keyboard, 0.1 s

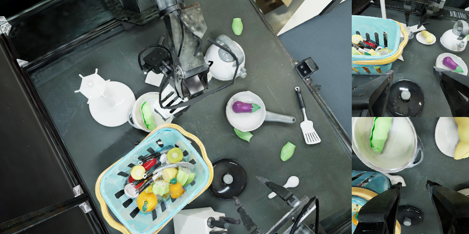R 13 649 139, -8 99 -10, 72 13 69, 35. L 162 586 -63, -60 34 72, 73 -12 67, 59. Camera 759, 0 99 17, 100 0 0

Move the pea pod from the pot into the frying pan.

R> a13 s1 e3 j1 x1
